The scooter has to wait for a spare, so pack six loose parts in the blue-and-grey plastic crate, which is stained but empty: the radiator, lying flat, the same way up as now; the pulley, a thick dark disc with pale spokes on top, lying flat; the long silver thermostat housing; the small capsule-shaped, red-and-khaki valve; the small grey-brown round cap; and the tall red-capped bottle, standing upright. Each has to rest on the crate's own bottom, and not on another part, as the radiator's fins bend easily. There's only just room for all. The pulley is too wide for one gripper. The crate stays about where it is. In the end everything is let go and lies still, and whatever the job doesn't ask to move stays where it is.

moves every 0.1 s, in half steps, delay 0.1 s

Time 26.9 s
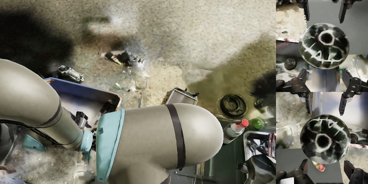C563 R471765323467594508526501597073 L442767331535593490475499403072

R498520499 L502514499
R498524499 L502516501
R498526499 L502514501
R498524499 L504510501
R497522497 L504506499
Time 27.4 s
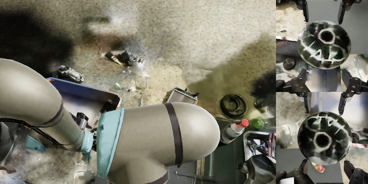C563 R471769324467594508526500597073 L442770331535593490475499403072

R493516498 L506504500
R491512498 L506504498
R490506501 L506502498
R492504500 L504502499
R493502498 L504502499
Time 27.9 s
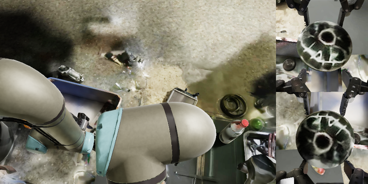C563 R469771324467594508526500597073 L443770331535593491475500403072

R493500498 L506502498
R496500499 L506502498
R496500499 L506502498
R494498502 L503502497
R494498500 L503502497
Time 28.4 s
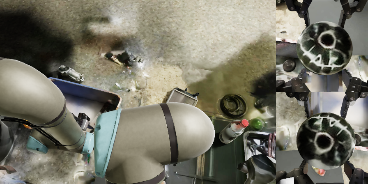C563 R468771324467594508526501597073 L444770331535593491475500403072

R494496502 L503502497
R494498502 L503502497
R494498502
R494498502
R494498502
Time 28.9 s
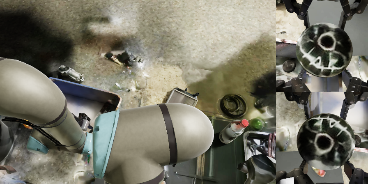C563 R468771324468594508526501597073 L444770331535593491475500403072

R494498502
R494498502
R494498502
R494498502
R494498502
R494498502
R494498502
R494498502
R494498502
R492496502501498502500 L503502497
R490494501 L503502497
R490492501 L505500497
R490492501 L505498497
R490486501 L506492498
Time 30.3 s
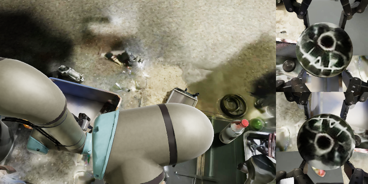C563 R468771324468594508526501597073 L444770331534593491475500403072

R490482503 L506486498
R486474508 L499478504
R480472511 L494474508
R466472521 L480476520499502498500
R457476532 L472480528
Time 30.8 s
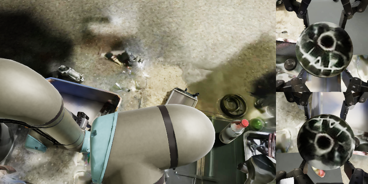C563 R466767325468594507525501597073 L442767332534594490475499403073

R443484542 L459488540
R438490547 L453492543
R431494551503500503500 L447498549
R428498550 L444500547
R428498550 L444502547499502498500
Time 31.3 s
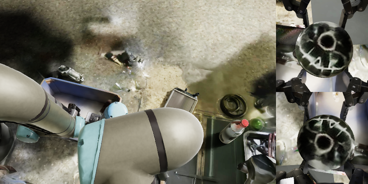C563 R455764334467594508526501597073 L431765341534594491474500403073

R428500550500500500500 L444502547
R433500546 L449502544
R437500543 L453502541
R450500531 L464502530
R457500526501500502500 L473502523
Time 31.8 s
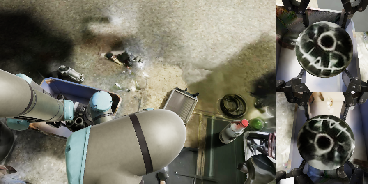C563 R442764345468594508526501597073 L418765352534593491474500403073

R472500513 L487502512
R479500507 L493502506
R488498501
R490498501 L503502497
R492498500 L507502496
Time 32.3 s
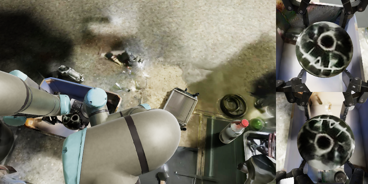C563 R438765348468594508526501596073 L414765355534593491474500404072

R492498500 L508502498
R492498500 L508502498
R492498500 L506502498
R492498500 L506502498
R492498500 L506502498
R492502500 L507504496
R492504500 L507508496
R492518500 L507520496
R492528500 L507530496
R492546500 L508550498
R492556500 L508560498
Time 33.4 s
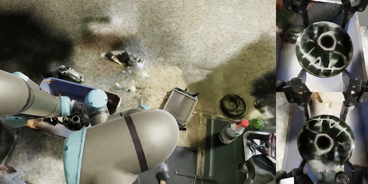C563 R438768348468594508526501596073 L414769355534593491474500404072

R492570500 L508574498
R490574501 L508576498
R491576498 L507578496
R491574498 L507576496
R491566498 L507568496
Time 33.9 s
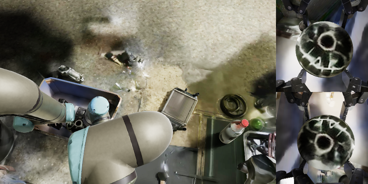C563 R438784348468594508527501596073 L414785355534593491474500403072

R492562500 L508564498
R492550500 L507552496
R492544500 L507546496
R492532500 L507536496
R492528500 L508532498
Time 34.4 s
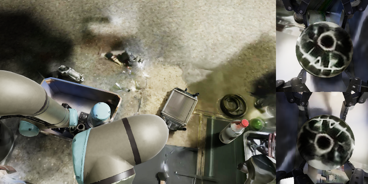C563 R438797347468594508527501596073 L414797355534593491474500403072

R492520500 L508524498
R490516501 L508518498
R492510500 L508512498
R492506500 L508510498
R492502500 L507506496
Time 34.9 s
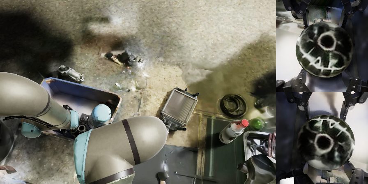C563 R438801347468594508527501596073 L414802355534593491474500403072

R492502500 L508504498
R492500500 L508502498
R492500500 L507502496
R492498500 L507502496
R492498500 L507502496
R492498500 L508502498
R492498500 L508502498
R492498500 L507502496
R492498500 L507502496
R494500500 L507502496
R494500500 L506502498
R501498498 L504502499
R507498496 L501502498
R519480501 L499502498
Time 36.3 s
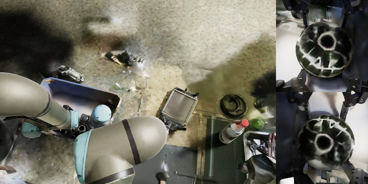C563 R438801347467594508526501596073 L414802355535593490474500404072

R528460511
R535432539 L500500500500502500500
R533418557 L504500499
R533402578 L512502497500506500500
R531396581 L521502494500508500500
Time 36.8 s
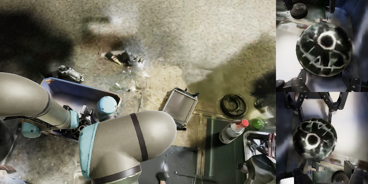C563 R445789354467594508526501597073 L415802355535593490473500404072

R538388567 L530502490500512500500
R545382548 L536500487498514501500
R561382521 L538500488500514500500
R572384508 L538498488500514500500
R590400489 L539500490500514500500
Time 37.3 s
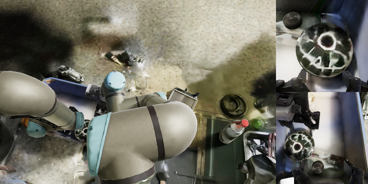C563 R453766366467594508526501597073 L420803353534593487465500406072

R601408484 L539500490500514500500
R604424477 L535500491500514500500
R597428477 L533498491500512500500
R568450482 L523498494500510500500
R543468489 L515498496
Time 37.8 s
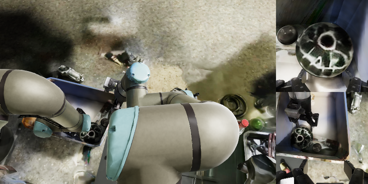C563 R476745362467594508526501597073 L429803350532593484455500411072

R514490496 L506498498
R506496498 L504498499
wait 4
R506500498
R514498496 L500498500
R543492491499500496500 L497490503
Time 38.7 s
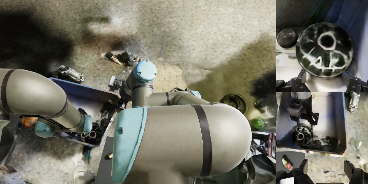C563 R480742361467594508526501597073 L430803350532593483453500411072

R567484487498502494500 L495482503
R606476479497502490500 L489458507
R626472476497500490500 L488438509
R647468470497500488500 L487406514
R653468469496500486500 L489388513
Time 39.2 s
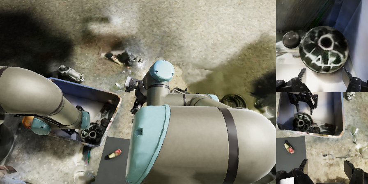C563 R500738357472596507527501596073 L428795351532593483453500412072

R657466468496500486500 L492374510
R657466470496500486500 L494372508501498502500
R655466468496500486500 L511386495504490507500
R657466468496500486500 L525402483507482511500
R657466468496500486500 L557434456513470519500
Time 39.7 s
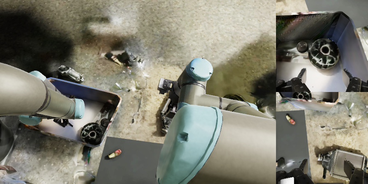C563 R535730350482598504527500596073 L428769351531594485457500410072

R657466468496500486500 L574454442517460525500
R655466468496500486500 L599480419519448532500
R655466468496500486500 L606490413522444536500
R651466469495500489500 L612498407522442538500
R647466470497500488500 L610498407524442537500
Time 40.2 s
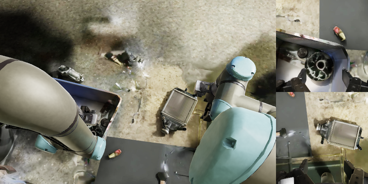C563 R570723343493600502527500596073 L447761336510599506490507401072

R622472475497500490500 L600510414521446534500
R600478478497500490500 L591520419521448532500
R559486489498500494500 L566544442517458527500
R538492494 L548560455514464523500
R512496499 L522580480511474518500
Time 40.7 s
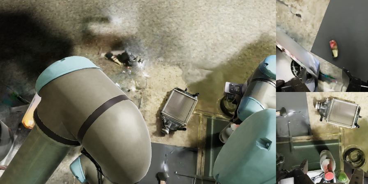C563 R592718338499600499527501596073 L466764319482596519523523406072

R506498498 L513586488508478514500
L501578498505484511500
L501564498504488507500
L498538501503494505500
L500524500
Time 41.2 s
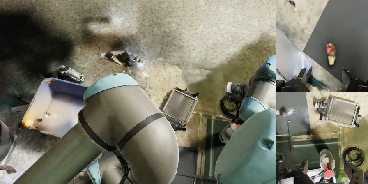C563 R594717338499600500527500596073 L469782316468592521536532412072

L501506502
hold
hold
hold
L506504500500498500478
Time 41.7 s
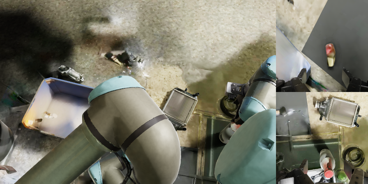C563 R594717338499600500527500596073 L469784316467592521536533413072

L511506501500498500478
L521520503500498500479
L525534502500498500494
L521548503
L509554502
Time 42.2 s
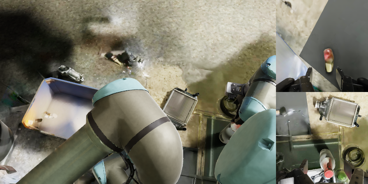C563 R594717338499600500527500596073 L472787317467592521537533413050

L499550502
L495544503
L493534504
L493530504
L493522504
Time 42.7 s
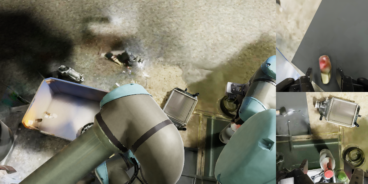C563 R594717338499600500527500596073 L472798318467592521537533413050

L493518506
L495512503
L497508503
hold
hold
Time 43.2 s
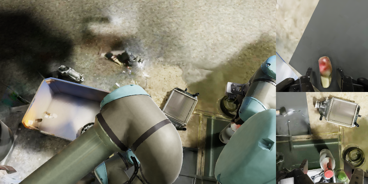C563 R594717338499600500527500596073 L471801318467592521537533413050

hold
hold
L500500500500500500460
L500500500500500500460
L500500500500500500460
L500500500500500500466
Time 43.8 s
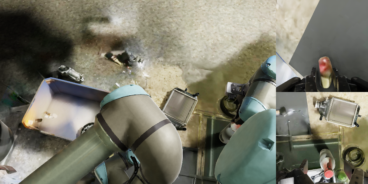C563 R594717338499600500527500596073 L471801319467592521537533413030

L502500499500500500474
L502500499500500500474
L500496500500500500474
L500492500
L500470500
L502452501
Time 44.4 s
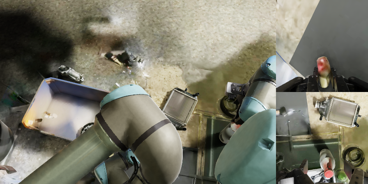C563 R594717338499600500527500596073 L471800318467592521537533413027

L502420501
L502404501
L500386500
L500384500
L489388505499496498490
